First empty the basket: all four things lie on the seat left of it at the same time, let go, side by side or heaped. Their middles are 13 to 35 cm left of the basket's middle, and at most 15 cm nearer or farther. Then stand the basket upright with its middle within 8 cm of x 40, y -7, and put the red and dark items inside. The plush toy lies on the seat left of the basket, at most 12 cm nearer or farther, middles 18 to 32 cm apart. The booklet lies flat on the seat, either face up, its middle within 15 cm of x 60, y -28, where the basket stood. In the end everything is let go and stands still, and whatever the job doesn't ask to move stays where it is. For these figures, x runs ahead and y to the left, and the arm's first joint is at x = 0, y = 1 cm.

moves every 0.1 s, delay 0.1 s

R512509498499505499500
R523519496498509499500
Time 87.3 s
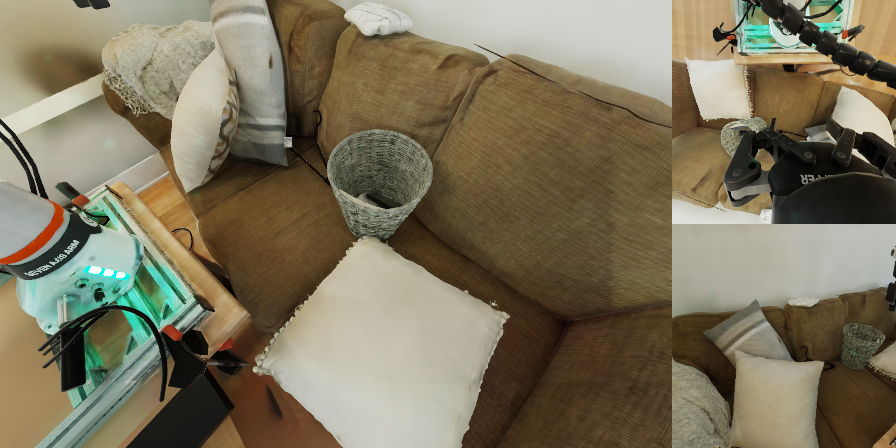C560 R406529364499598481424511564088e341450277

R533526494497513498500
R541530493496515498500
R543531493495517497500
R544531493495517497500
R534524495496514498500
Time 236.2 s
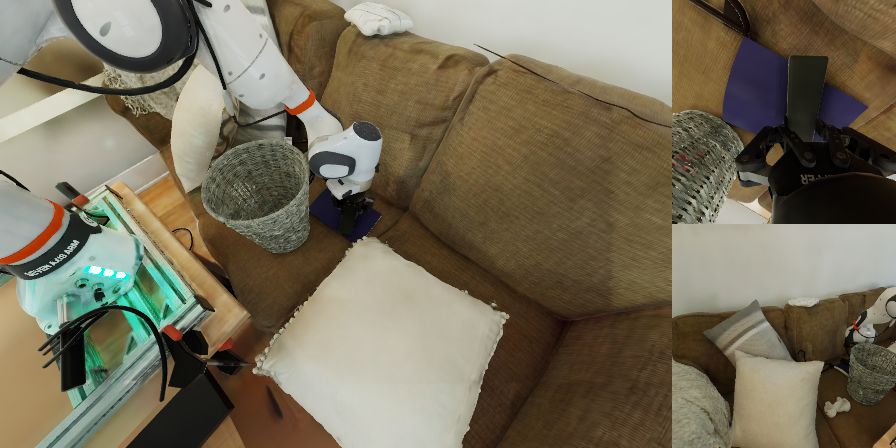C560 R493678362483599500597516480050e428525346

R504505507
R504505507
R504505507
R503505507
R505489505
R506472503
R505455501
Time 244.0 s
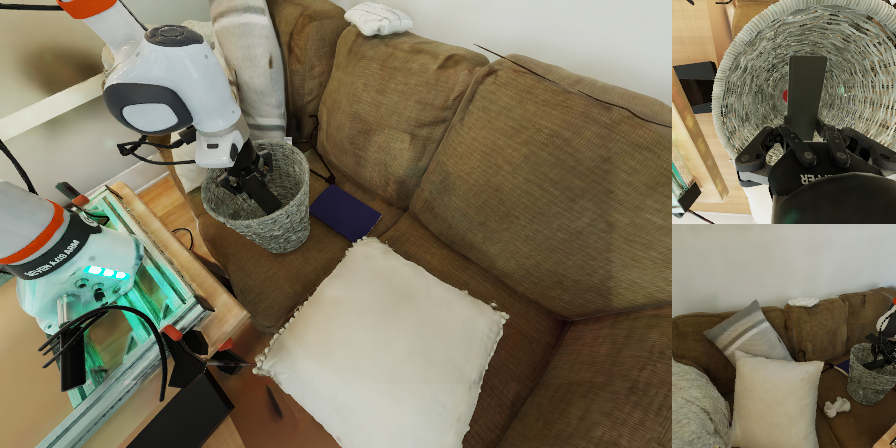C560 R435621348494600500574504567050e393457327

R511548501
R510550501
R509552502
R509557503
R508549503
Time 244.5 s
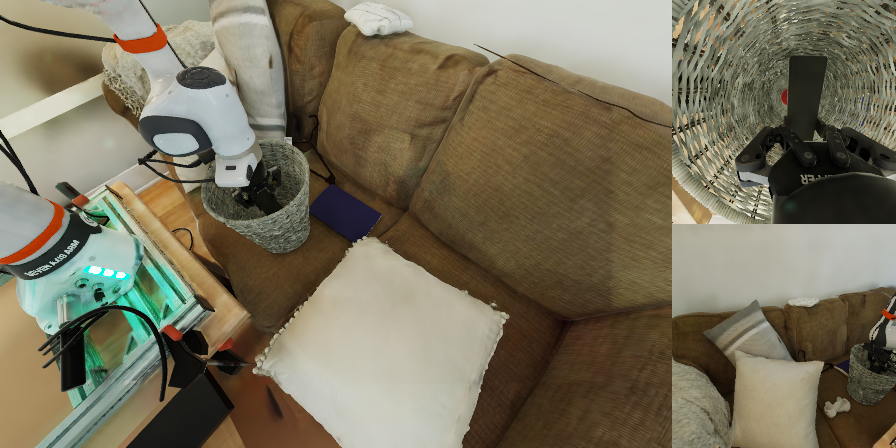C560 R436636347495600500573504568050e406468333

R507551502
R506553503
R506551503
R505550503
R505542503
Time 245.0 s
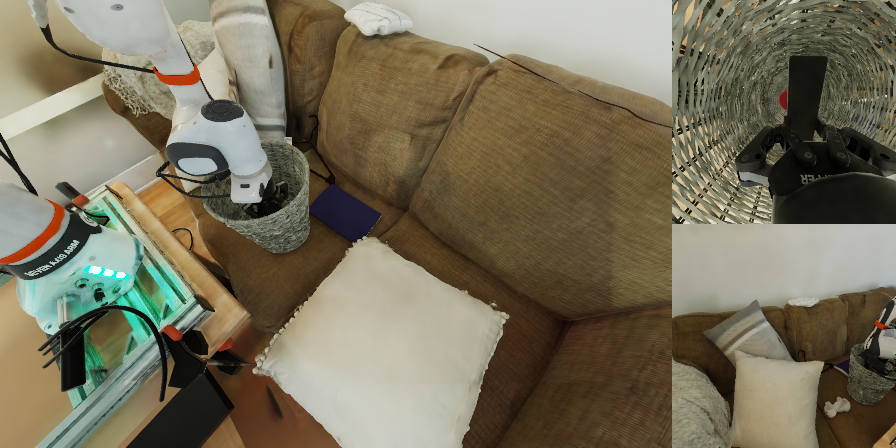C560 R437650347494600499573505568050e418481337

R505535503
R504525504502501499516
R504518503502500499516
R504494502502500499516
R503473502502501499509
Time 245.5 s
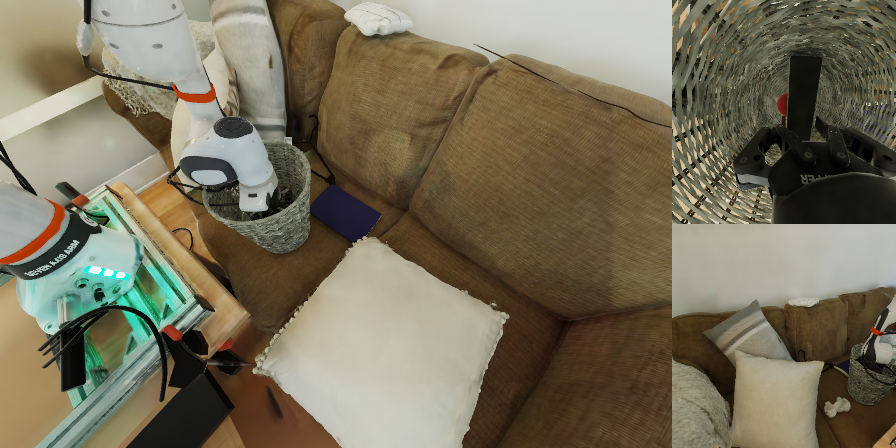C560 R437658348495600499573505568061e422488338

R502452501
R499435500
R495425498
R493420497
R491419497
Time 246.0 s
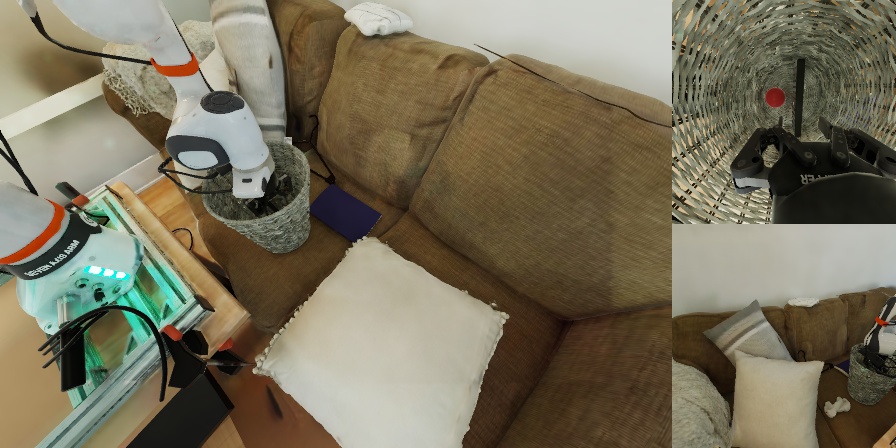C560 R440643349496600501573502568066e413475335

R490420497
R489421497500503501506
R489423497500503501506
R488424497501503501506
R489425498502504501500
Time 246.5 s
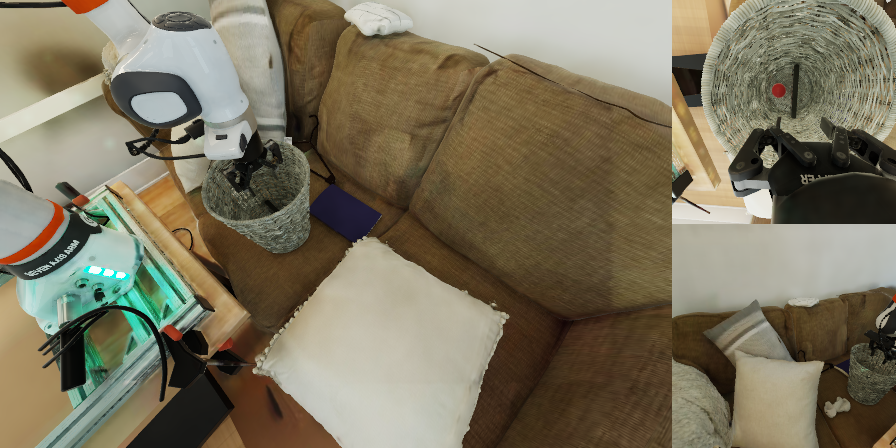C560 R441615349496600499572504570072e388454324

R490424498502504501500
R492424499503504501500
R494444500503504500500
R496466499503504500500
R498485497502504499500
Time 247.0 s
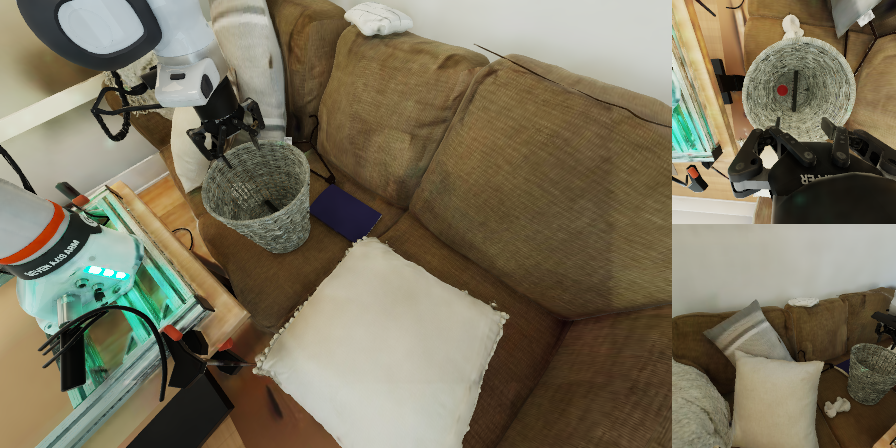C560 R438590349495600500572504569074e374445297

R501497495500503499500
R503500495499503499500
R505500496499503499500
R506500497499503499500
R506499497499503499500
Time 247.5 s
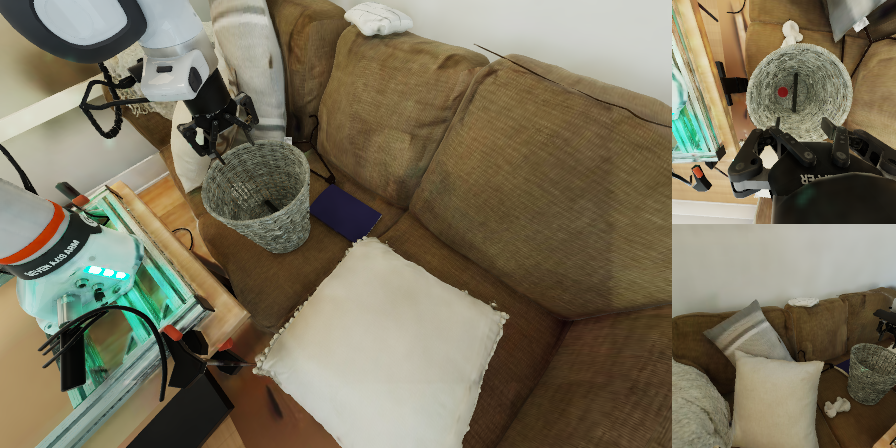C560 R436588349495600501572503569074e371445292

R506499497499503499500
R506499497499503499500
R506499497499503499500
R506499497499503499500
R505499498
R504499500
R503499501
R503500502
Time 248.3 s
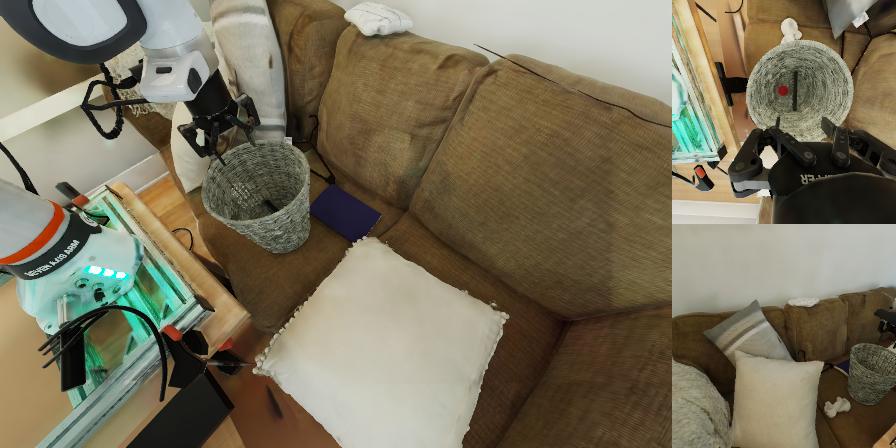C560 R437588348495600501574503567074e371445292

R503500502
R503500502
R503500501
R503500501
R503500501
R502500501
R502500501
R502501501
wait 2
R503500515500499500493
R504499530501499500493
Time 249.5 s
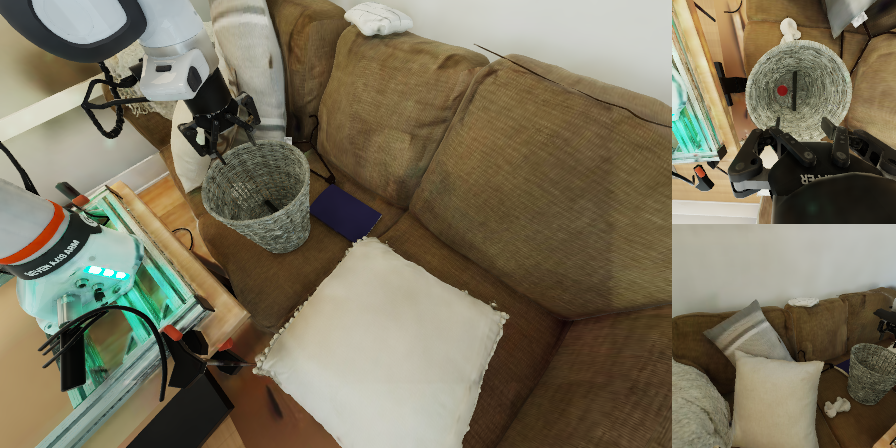C560 R438587348496600501574503567073e371445293

R505499539502499501495
R504500547502498501491
R505502550501497501491
R505503552501497501494
R504504539501497501500
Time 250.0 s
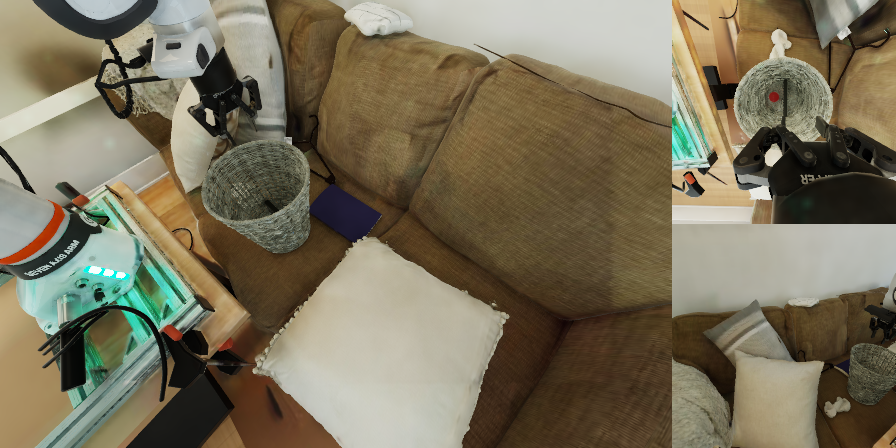C560 R439585362497600503573500568057e373445299

R505506539501497502491
R506507541501497502491
R507507547502496502493
R506507537501496501500
R507511538501496501493
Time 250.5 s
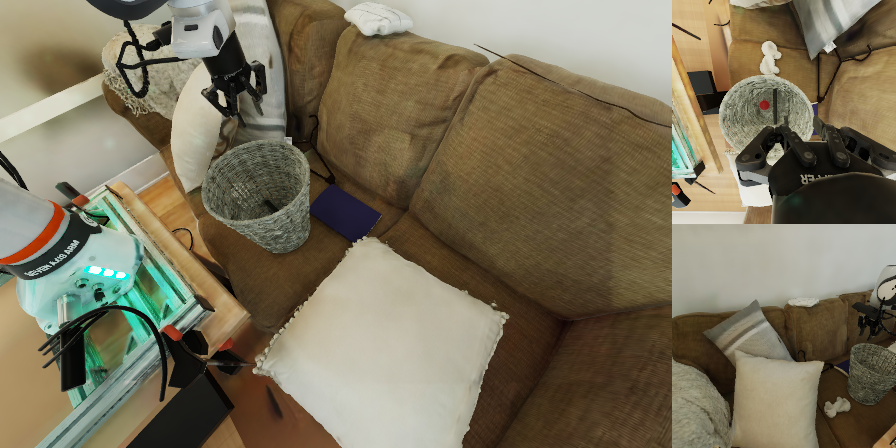C560 R441585376496600506572499569048e376447309

R508514540501496501494
R509516546502496501500
R508514536502496501500
R510518537502496501496
R511521539502496501500
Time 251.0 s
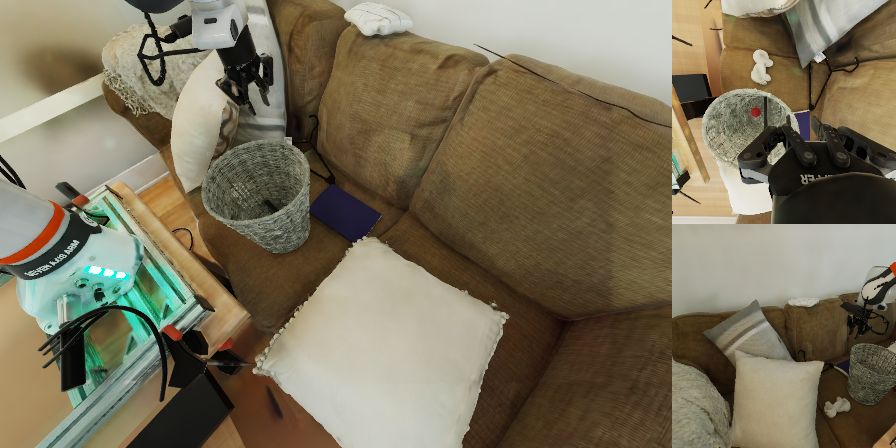C560 R442588389495600507571498571041e379450321

R513523544502496500500
R511520535502496500500
R513524536502496500495
R514526537503496500495
R516529542503496499500
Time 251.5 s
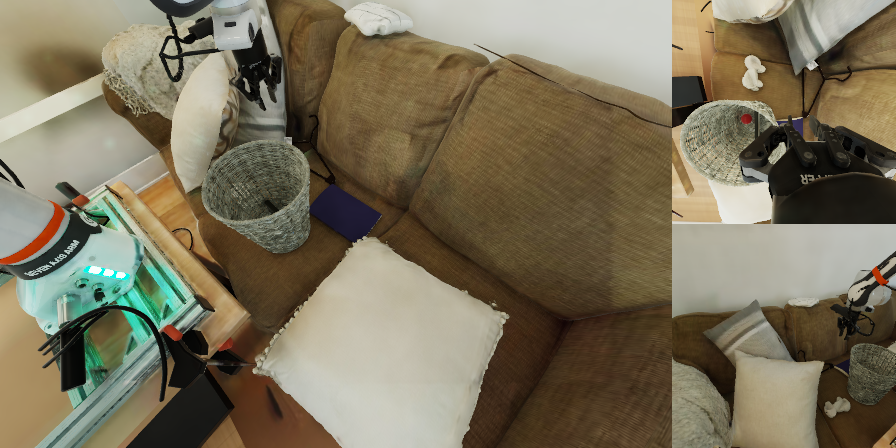C560 R444594401494599508569498572034e383455332

R515524532503497499500
R515530530503497499500
R515535530503497499500
R515540532504496499500
R514547530503497499500
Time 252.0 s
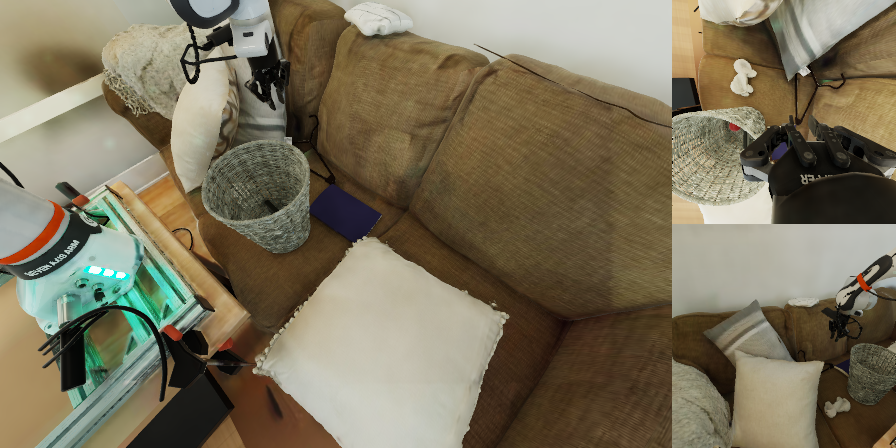C560 R447602412494599510568497573032e387463342

R512553525502497499500
R511555522502498499500
R510557517502498499500
R509556513502498499500
R508556510502498498500
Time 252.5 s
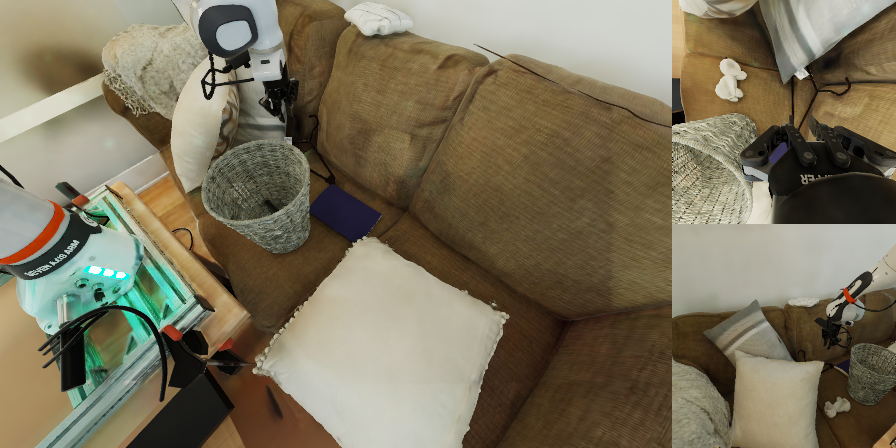C560 R447619419493599510567497574032e392474352

R508541508503498498500
R507541507503498498500
R507543507503498498500
R507545506502498499500
R507539505
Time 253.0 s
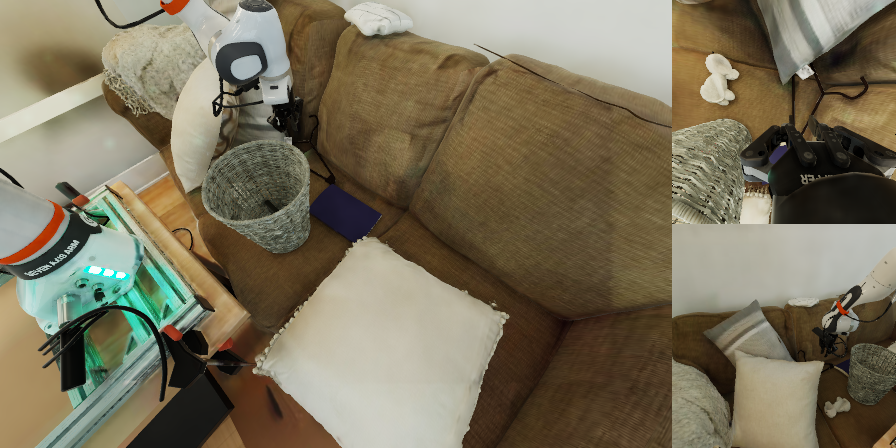C560 R447634420493599510567497574032e397484358

R507536505502499498500
R507532506503499498500
R506529505503498498500
R506526504502498498500
R507522503502498498500
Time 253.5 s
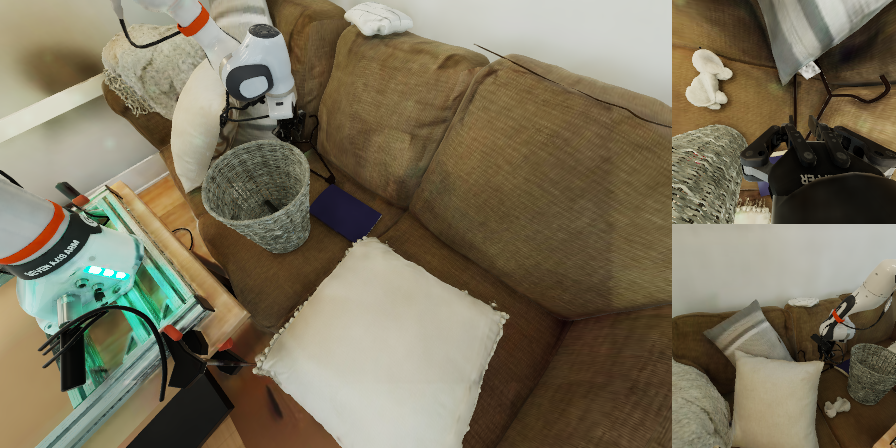C560 R447645421493599510567497574032e400493361

R507519503502498498500
R507517503502498498500
R507516503502498498500
R506516502502498498500
R506516502502498498500
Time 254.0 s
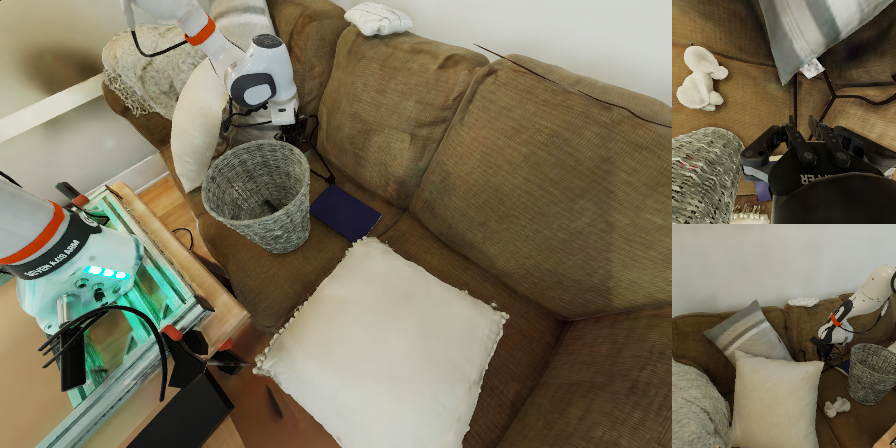C560 R447650422493599510567497574032e401497363

R506514501502498498500
R506511501502498498500
R506508501502498498500
R506506501502498498500
R506505501502498498500
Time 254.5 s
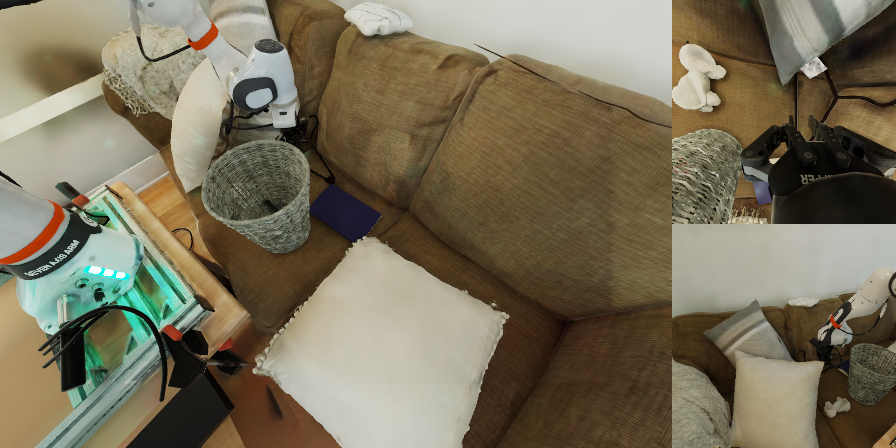C560 R447653422493599510567497574032e401499363

R505505500
R504504500
R502503500
hold
hold
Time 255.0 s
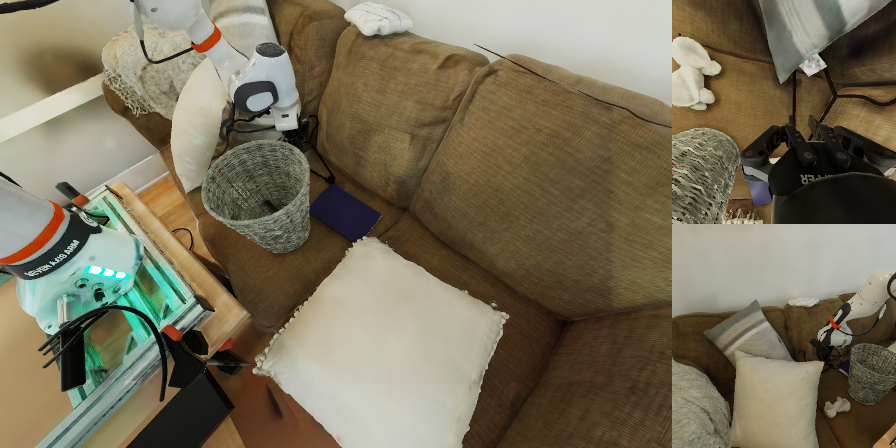C560 R448654422494599512566495575032e402500364

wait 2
R499502500
R499505500
R499508501
R499510501
R500511501
R500510501
R501510502
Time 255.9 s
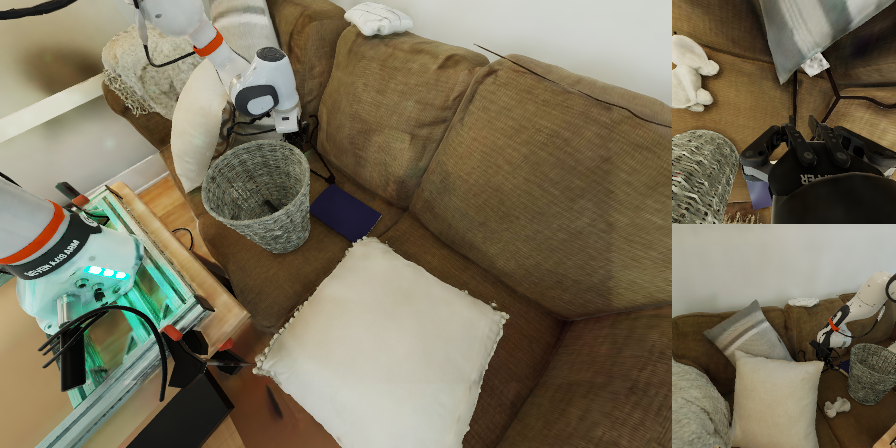C560 R448657422494599512566495575032e402503364

R501510502
R501510502
R500510502
R500511502
R500510502
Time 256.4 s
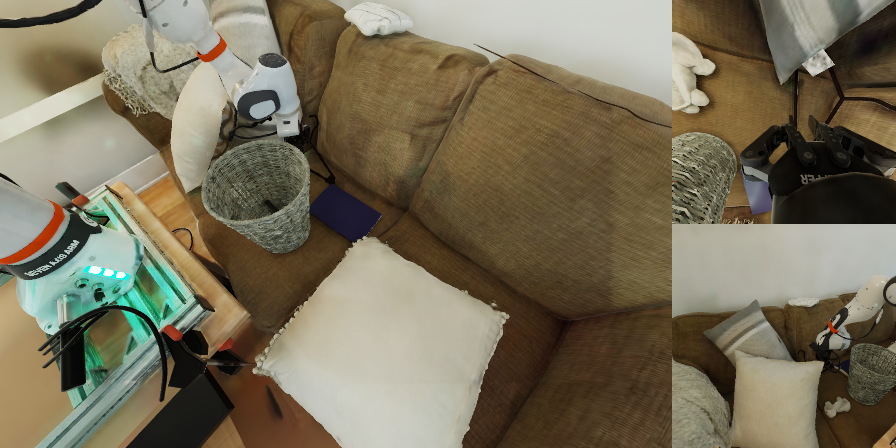C560 R448660422494599512566495575032e403506365

R500510502
R500510502
R500510502
R501510502
R501510503
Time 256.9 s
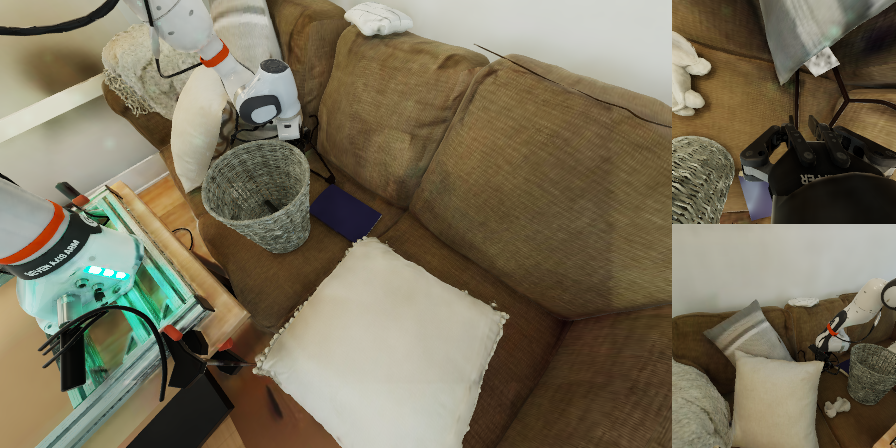C560 R447664423494599512566495575032e403509366

R501509502
R500510502
R500510502
R500511502
R500511503
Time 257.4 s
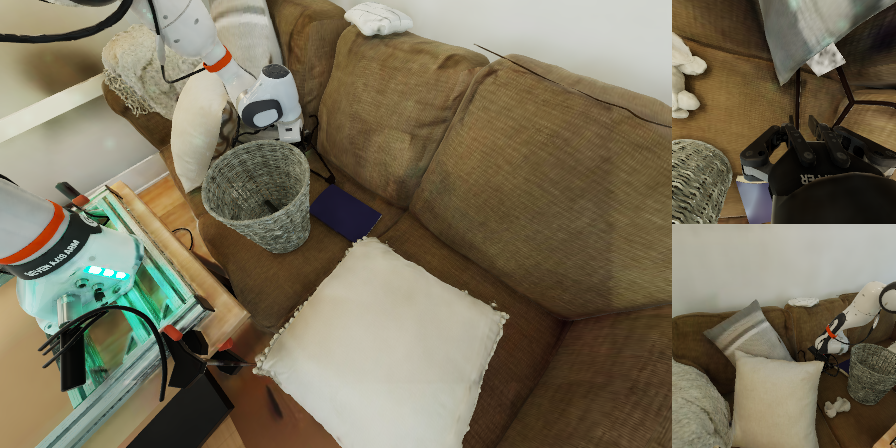C560 R447667423494599512566495575032e403512366

R500511503
R501510503
R501510502
R501510502
R500510502
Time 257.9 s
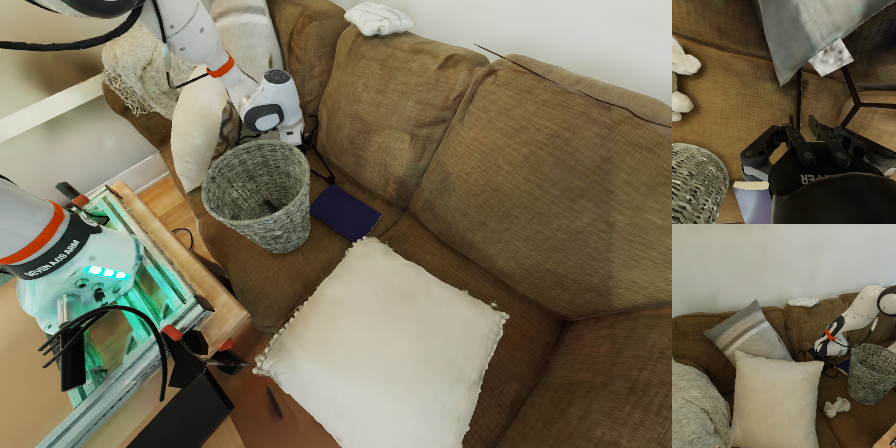C560 R447671423494599512566495575032e404515367

R500510503
R500511503
R500510503
R500510503
R500510503
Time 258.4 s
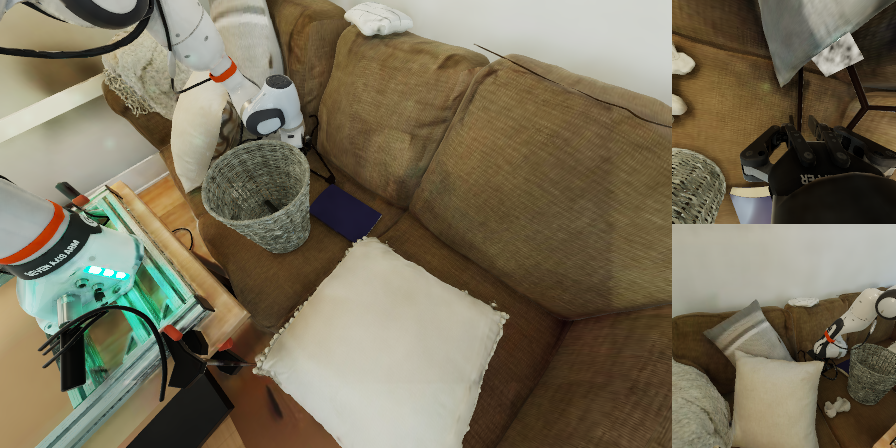C560 R447674424494599512565495575032e404518367

R501510503
R501511503
R501511503
R500510502
R500507502
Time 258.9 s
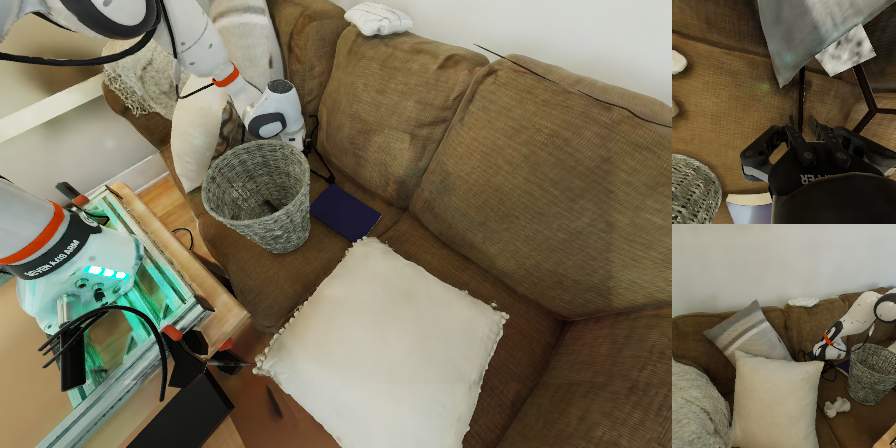C560 R447677424494599512565495576032e404522367

R500504502
R501502502
R501501502
hold
hold
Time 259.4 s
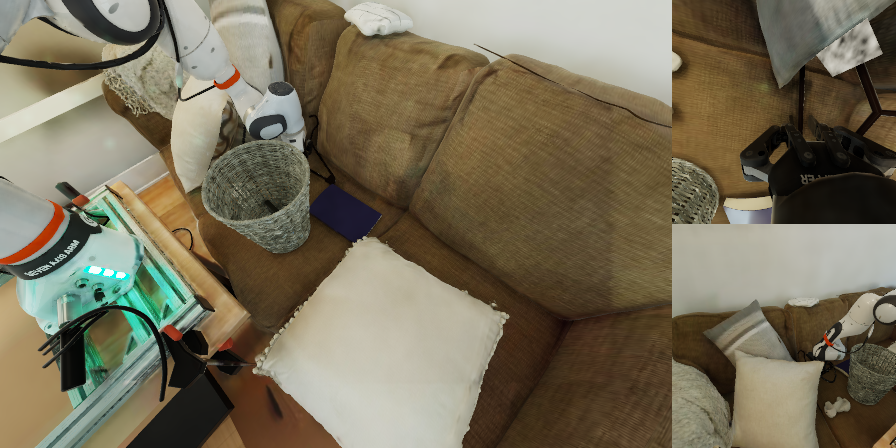C560 R447679425494599512565495576032e404523367

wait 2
R499503500
R499505500
R499504500500501500468
R499503501500501500468
R500502501500501500471
R500501500500501500481
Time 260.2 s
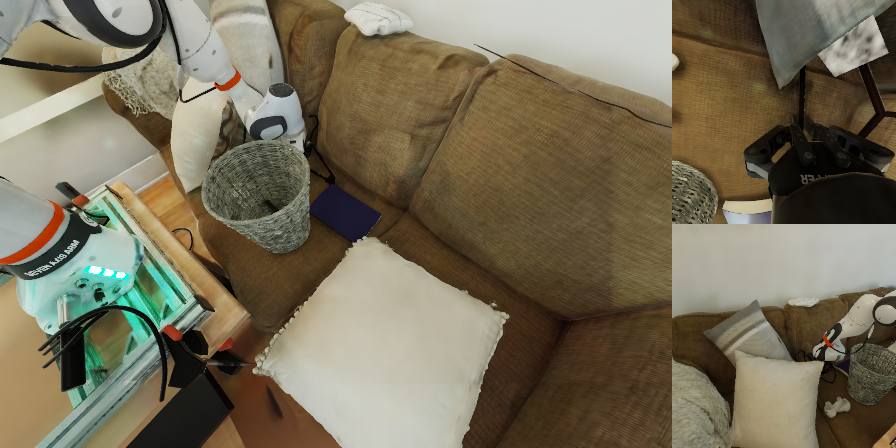C560 R447680425494599512565495576015e404524367

R500501500500501500490
R500501500500501500491
R500501500500501500491
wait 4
R501501502502503499491
R503500505504504498491
R504500507505506497491
R505500509507507497491
R500500500500500500491
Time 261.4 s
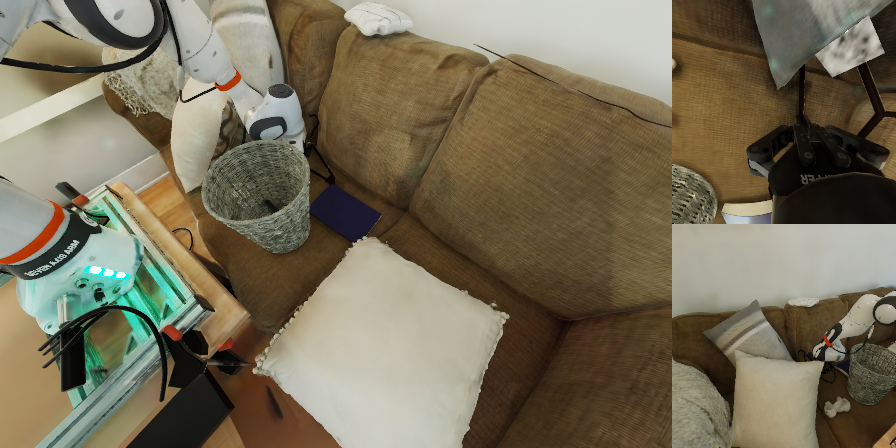C560 R447680425495599514567493574010e405525367

R500500500500500500491
R499499497
R499499497
R500498498500499499491
R500497498502499497491
R501497499504500496491
R502496499505500495491
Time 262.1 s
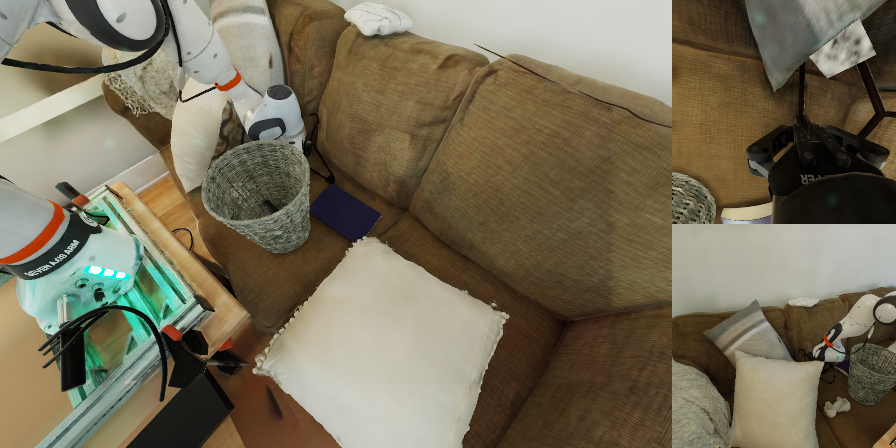C560 R447680427497599517568490572010e405525366

R502497500505501495491
R502497500505501496491
R501498500505501496491
R501498501505501497491
R500499501505501497491
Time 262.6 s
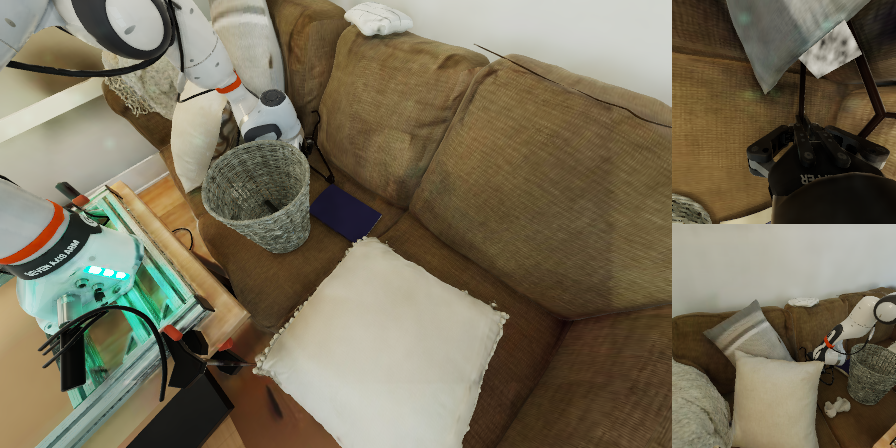C560 R449679429504597524572480567010e407526365

R500499501505500497491
R498499500503499498491
R497500498
R496500497500497500491
R496500497500497500491
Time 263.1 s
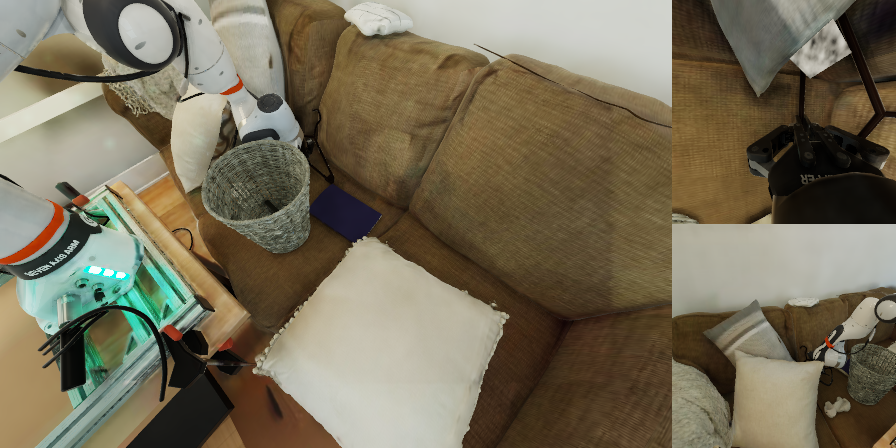C560 R451679430508595529574475563009e410528363

R496500497499497500491
R496500497499497500491
R496500497499497499491
R496500497499497499491
R496500497499497499491
R496500497499497499491
R496500497499497499491
R496500497499496500491
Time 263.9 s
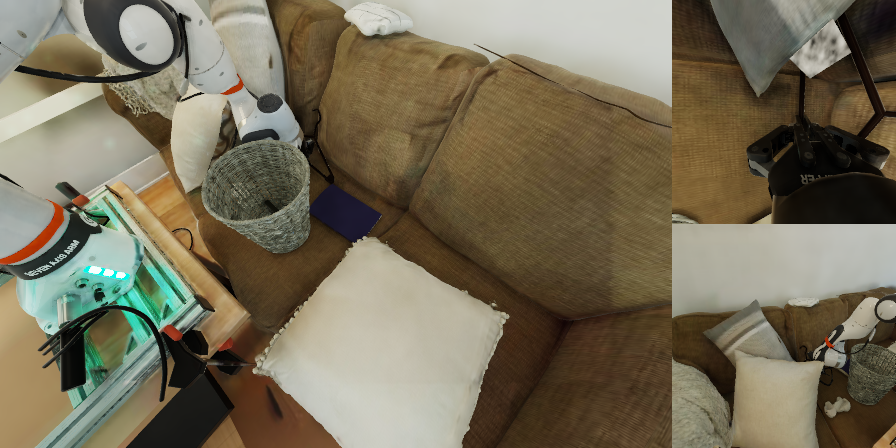C560 R451679430508595530574474563009e410528363

R496500497499497500491
R496499497
R496499497
R496499497
R496499497
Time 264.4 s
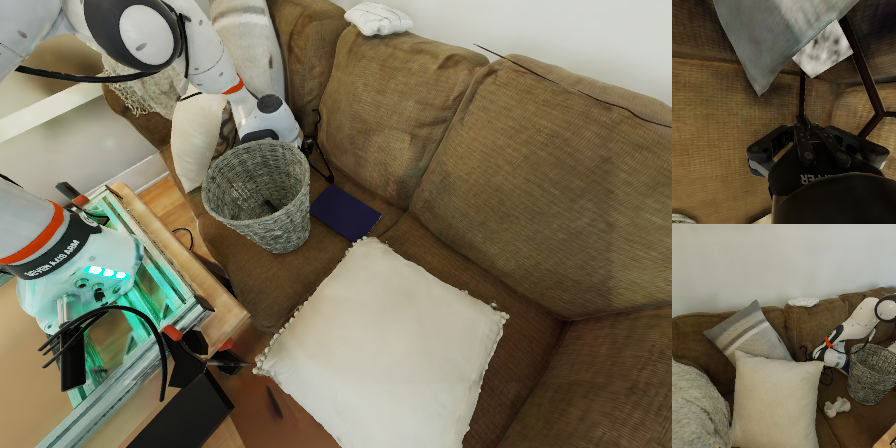C560 R450679430508595530573474564009e410528363

R496499497
R496499497
R496499497
R497499497
R497499498
R497499498
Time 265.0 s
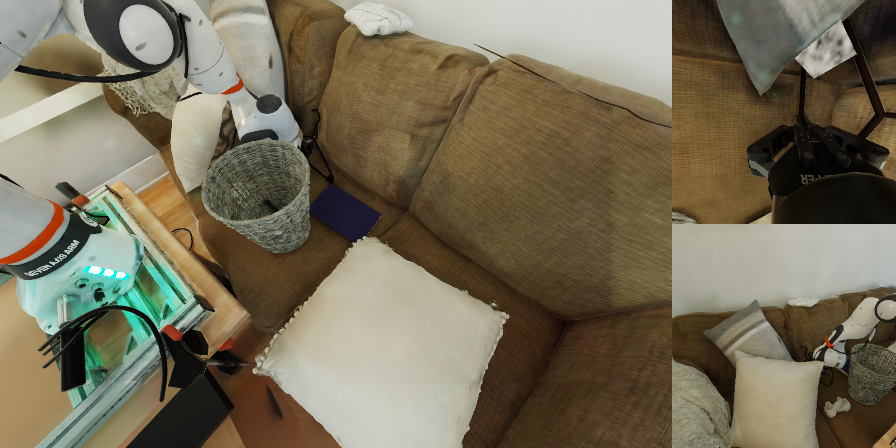C560 R450679430508595530572474565009e410528363

R498499498
R498499498
R498501499
R499502499498500502491
R499502499498500502516
R499502499498500502516
R499502499498500502515
R500502499498500501506
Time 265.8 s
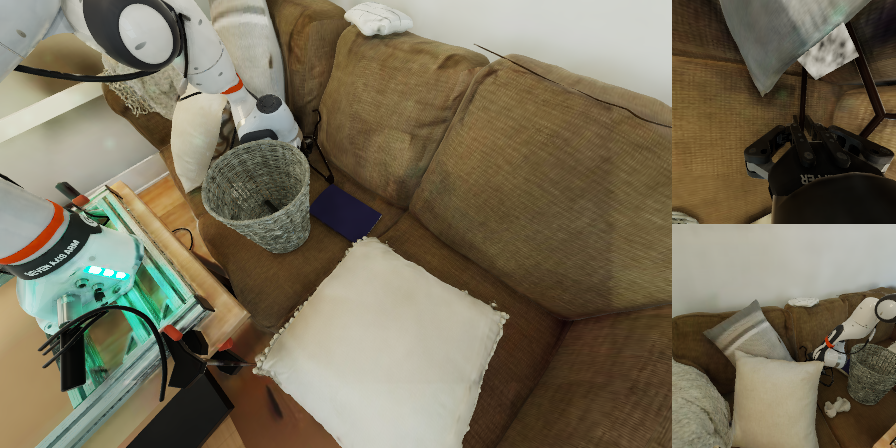C560 R449679430507595529571475565022e410527363

R501502498
R502502499
R502502499
R502502499
R502502499
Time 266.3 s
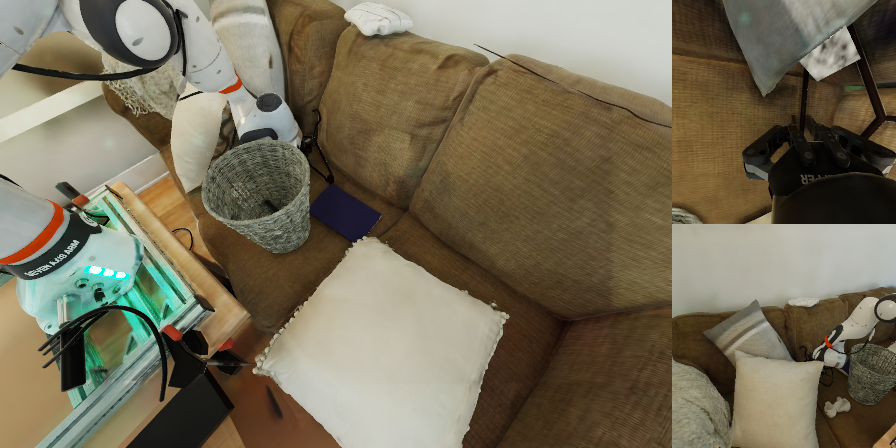C560 R449679430507596528571476566025e409527364

R502502499
R502502499
R502492498499502502500
R502483497497502502500
R502472496496502503500
R501461497496501503500
R500448498495501504506
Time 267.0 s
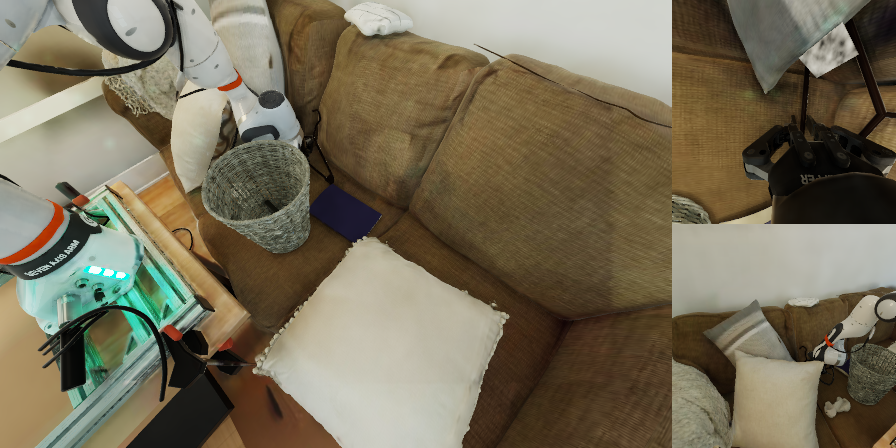C560 R449677429504597525571479567025e408524365

R499440496493502505506
R499435494492502505508
R498433493492502505500
R497433491491502505508
R496435490491501506505
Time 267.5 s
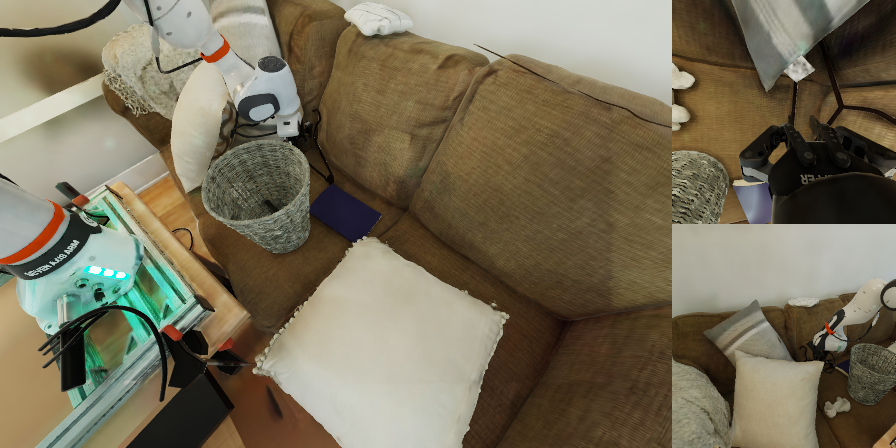C560 R450659429497598518571490569036e402508366

R498453490493501504500
R498470492496501502500
R499486493497502500500
R500495494
R501497496
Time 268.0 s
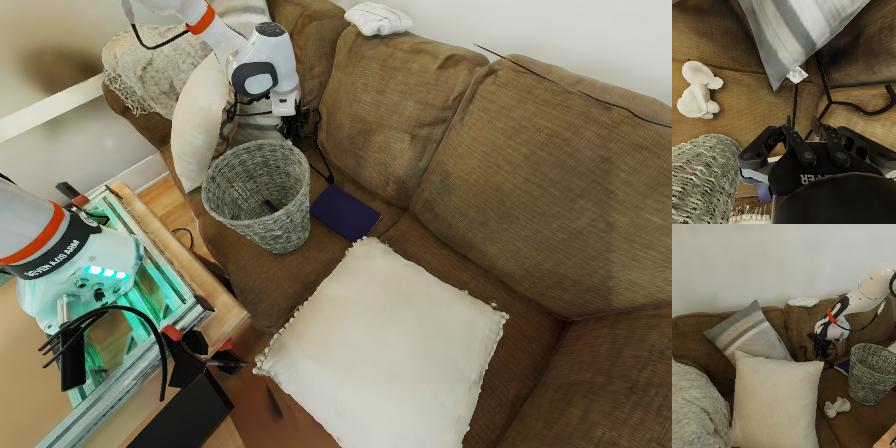C560 R449646427492599512572497569040e398497364

R502496499
R503495500
R503495501
R503494501
R503494501
R503494501
R504495501
R504495501
R503495501
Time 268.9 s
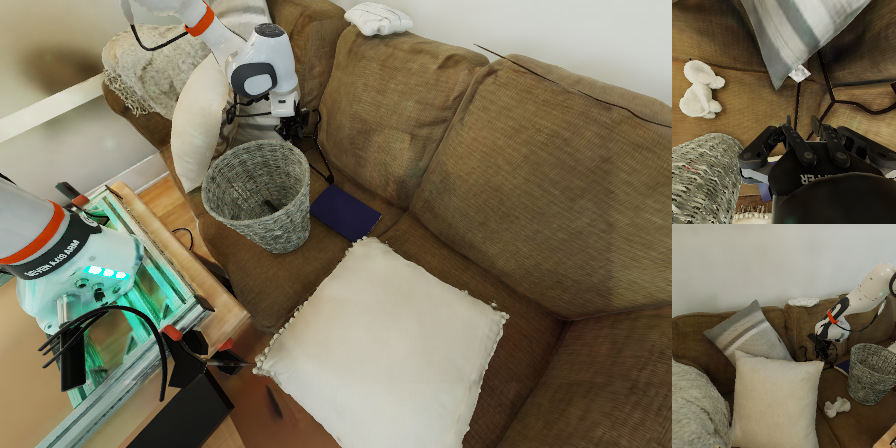C560 R448646426492599511572498569040e397496365

R503495501
R502495501
R502495502
R502495502
R502495502
R502495501
R503495501
R502495501
R502496501
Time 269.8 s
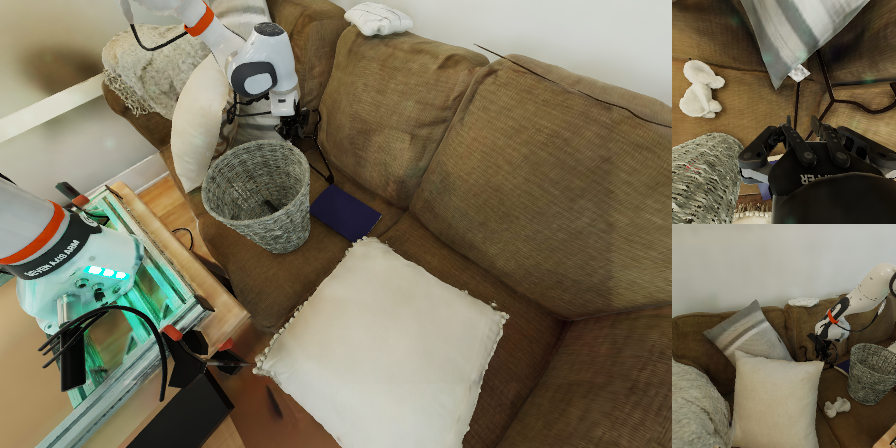C560 R449646426493599510572498569040e397496365

R502496501
R502497500
R501497500
R501497500
R501497500
R501497500
R501497500
R501497500
R501498500
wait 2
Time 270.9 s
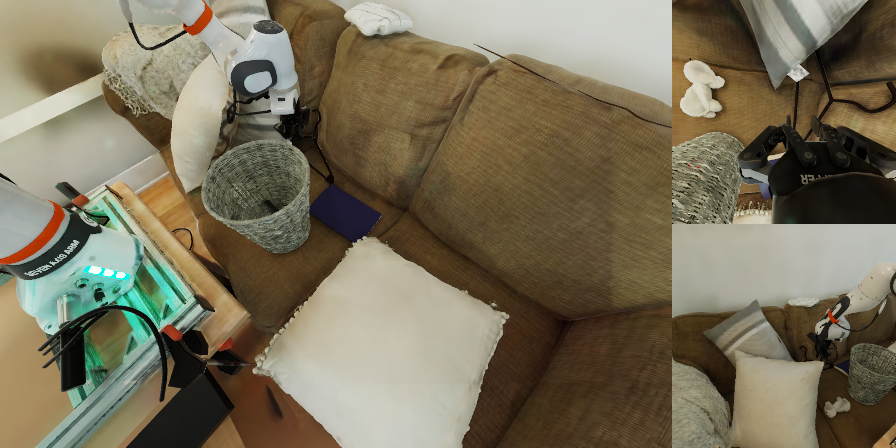C560 R449645426493599510573498569040e397496364

hold
hold
